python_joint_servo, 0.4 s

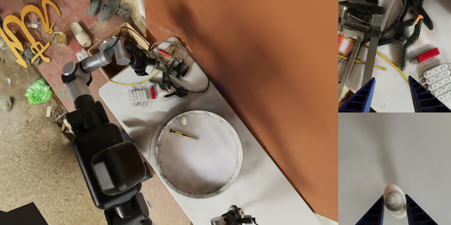R joints -18 -63 10 -70 -58 42 -80, 469 -568 62, 62 -17 -76, -25 -97 1, 31. L joints 6 58 27 -115 75 88 116, 320 398 159, 35 -25 -90, -58 -82 0, 52. Camera 269 1 1474, 4 9 -99, 91 -41 0
right.servo_j([-0.315, -1.091, 0.174, -1.227, -1.016, 0.735, -1.389])
right.gripper.move(0.031)
left.servo_j([0.112, 1.018, 0.470, -2.003, 1.312, 1.537, 2.031])
left.gripper.move(0.052)

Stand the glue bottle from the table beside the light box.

right.servo_j([-0.333, -1.062, 0.188, -1.174, -1.022, 0.708, -1.421])
right.gripper.move(0.000)
left.gripper.move(0.051)
